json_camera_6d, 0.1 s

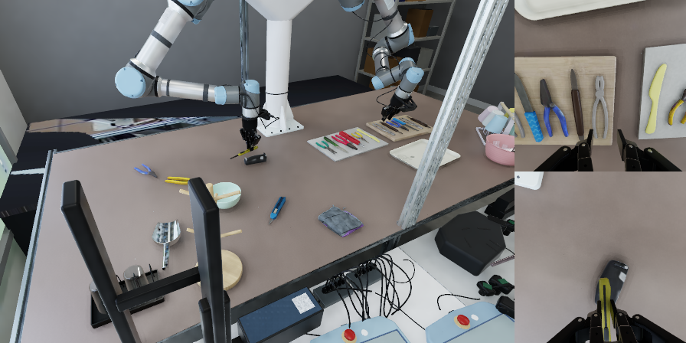R -33 -117 1433, 1 83 56, 65 42 -63, 18. L 750 -307 1695, -13 60 79, -93 21 -31, 41. Camera 789, 0 -83 -56
{"right": {"position": [-0.033, -0.117, 1.433], "rotation": [0.760, -0.365, 0.538, 0.650, 0.419, -0.634], "gripper": 0.018}, "left": {"position": [0.750, -0.307, 1.695], "rotation": [0.349, 0.771, -0.533, -0.929, 0.208, -0.307], "gripper": 0.041}}

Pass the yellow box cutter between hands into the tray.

{"right": {"position": [0.037, -0.141, 1.447], "rotation": [0.449, -0.501, 0.740, 0.894, 0.244, -0.377], "gripper": 0.000}, "left": {"position": [0.750, -0.307, 1.695], "rotation": [0.349, 0.771, -0.533, -0.929, 0.208, -0.307], "gripper": 0.041}}
